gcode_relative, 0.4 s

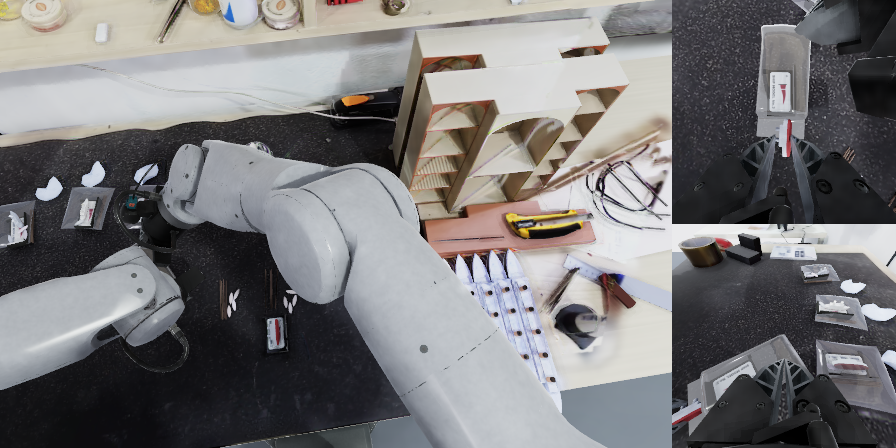R 451 252 35, 1 67 -74, 100 -1 1, 0. L 334 200 15, 23 15 -96, 56 -83 0, 18. Camera 97 -43 769, 42 -6 -90, -15 -99 0

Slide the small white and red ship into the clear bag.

T2 G91 G1 X18.3 Y10.7 Z-0.9 A0.0 B0.3 C0.1 S30.4
